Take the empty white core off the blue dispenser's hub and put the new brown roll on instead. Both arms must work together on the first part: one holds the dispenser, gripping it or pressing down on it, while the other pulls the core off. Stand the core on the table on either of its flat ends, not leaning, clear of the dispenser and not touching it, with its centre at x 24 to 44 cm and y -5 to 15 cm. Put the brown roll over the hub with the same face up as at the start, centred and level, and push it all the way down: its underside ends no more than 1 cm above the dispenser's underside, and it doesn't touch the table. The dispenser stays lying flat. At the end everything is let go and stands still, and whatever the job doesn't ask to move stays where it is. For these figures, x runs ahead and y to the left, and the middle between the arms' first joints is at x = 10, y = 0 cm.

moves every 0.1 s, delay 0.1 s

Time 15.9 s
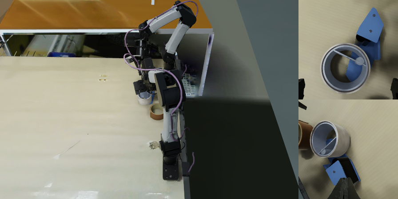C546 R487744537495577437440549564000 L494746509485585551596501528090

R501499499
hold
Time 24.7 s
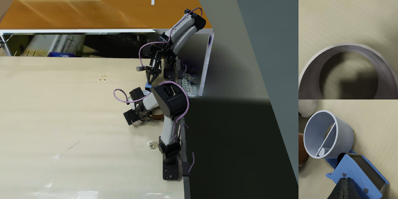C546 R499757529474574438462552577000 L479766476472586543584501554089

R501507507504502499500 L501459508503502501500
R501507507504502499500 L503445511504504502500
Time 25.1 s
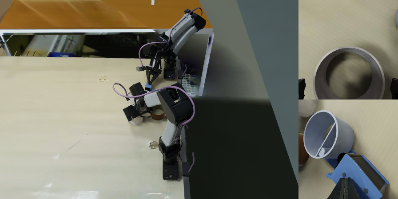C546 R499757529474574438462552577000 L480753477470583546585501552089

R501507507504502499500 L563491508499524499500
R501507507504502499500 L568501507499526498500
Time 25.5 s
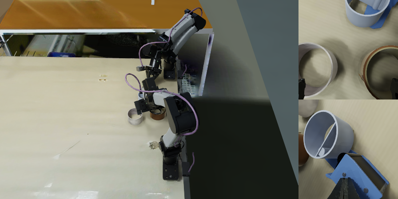C546 R499757529474574438462552577000 L501752478484585550596502528089

R501507507504502499500 L535510508503512499500
R501507507504502499500 L524506512505507499500
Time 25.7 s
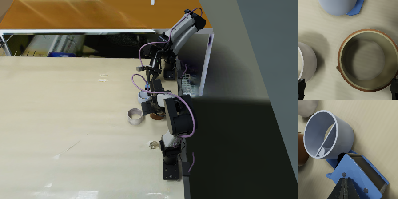C546 R499757529474574438462552577000 L508756477490587548598502518089

R501507507504502499500 L510498515507503500500
R501507507504502499500 L504496515507500499500
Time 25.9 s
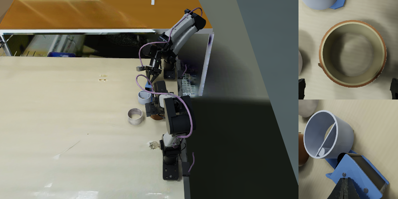C546 R499757529474574438462552577000 L510757478491587549599502515089

R501507507504502499500 L501495513506499499500
R501507507504502499500 L501495512506499499500
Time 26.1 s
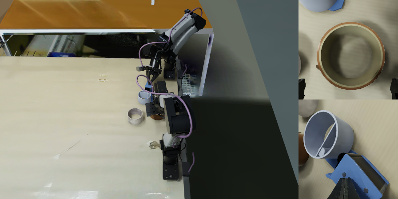C546 R499757529474574438462552577000 L510757478491586550599502515089

R501507507504502499500 L501495511506499499500
R501507507504502499500 L501495511505499499500
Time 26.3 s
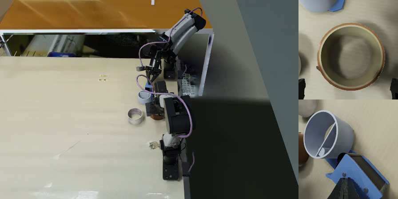C546 R499757529474574438462552577000 L510756478491586550599501516089

R501507507504502499500 L501496510505499499500
R501507507504502499500 L501497507503500499500
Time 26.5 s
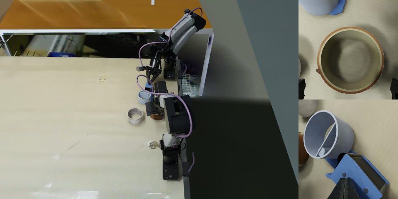C546 R499757529474574438462552577000 L511756480491585552599501516089

R501507507504502499500 L501497505
R501507507504502499500 L501499502
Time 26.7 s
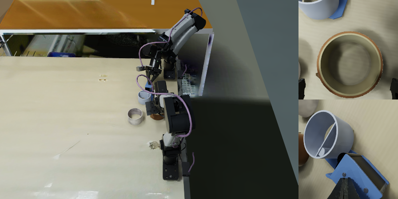C546 R499757529474574438462552577000 L510756480491584553599501516089

R501507507504502499500
R501507507504502499500
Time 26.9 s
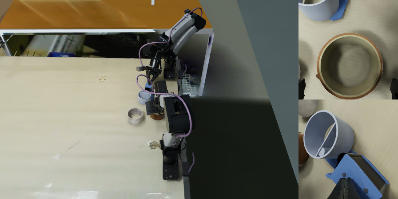C546 R499757529474574438462552577000 L510756481491584553599500517089

R501507507504502499500
R501507507504502499500 L501506500
R501507507504502499500 L502513500
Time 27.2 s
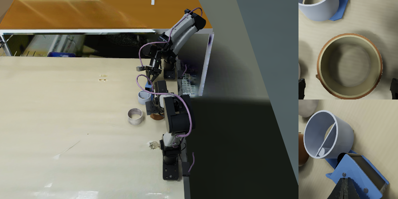C546 R499757529474574438462552577000 L510756481491584553599500517089

R501507507504502499500 L501519500
R501507507504502499500 L501522500
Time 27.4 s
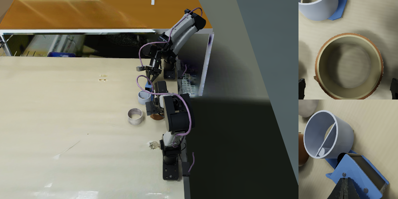C546 R499757529474574438462552577000 L511759481491585552599500516089

R501507507504502499500 L499519506
R501507507504502499500 L498515512
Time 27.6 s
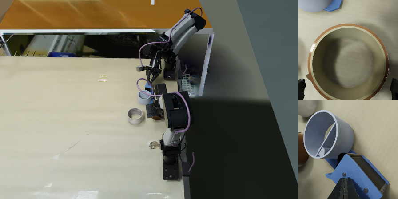C546 R499757529474574438462552577000 L511763480491586551599500516089

R501507507504502499500 L497510517503500501500
R501507507504502499500 L497506519504500501500
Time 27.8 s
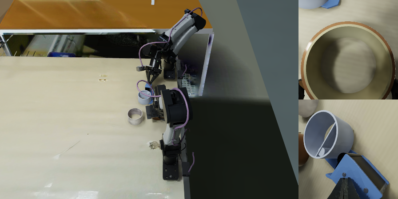C546 R499757529474574438462552577000 L511766482491586551599500516089

R501507507504502499500 L497501518504500501500
R501507507504502499500 L497496518504500501500
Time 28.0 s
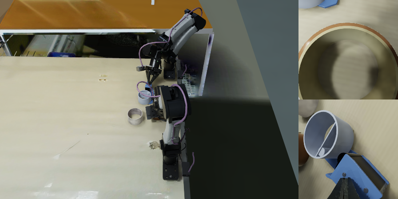C546 R499757529474574438462552577000 L511768483491586551599500516089

R501507507504502499500 L497492515504500501500
R501507507504502499500 L498492512503500501500
